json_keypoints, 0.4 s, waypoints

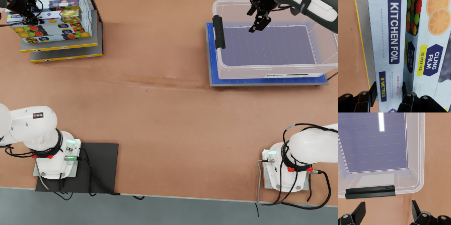R 455 -284 382, 0 23 -97, -100 -2 0, 78. L 528 611 273, 28 -23 -93, 96 16 25, 43. Camera -196 -1 1142, 33 1 -94, 5 -100 0
{"right": {"points": [456.0, -312.0, 498.2, 504.5, -283.1, 381.5, 406.4, -285.2, 381.5]}, "left": {"points": [493.9, 638.7, 384.5, 557.7, 616.1, 280.5, 497.6, 606.1, 264.9]}}

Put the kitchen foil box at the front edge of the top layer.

{"right": {"points": [455.8, -312.1, 498.3, 504.3, -283.4, 381.6, 406.7, -285.4, 381.4]}, "left": {"points": [491.3, 639.0, 384.0, 554.4, 617.1, 279.5, 494.4, 606.9, 264.3]}}
